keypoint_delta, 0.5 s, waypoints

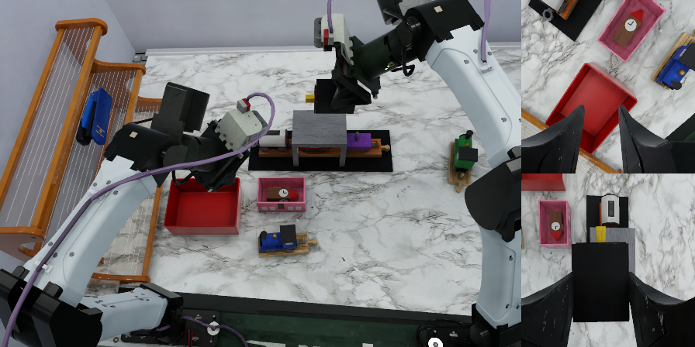R 70 609 519, -77 62 12, 6 -11 99, 52. L -146 678 402, 43 82 39, 55 11 -83, 34. Camera 865, -10 86 50, 99 12 0

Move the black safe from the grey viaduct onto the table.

R524605451508502534502513452 L499507499491502506493503497
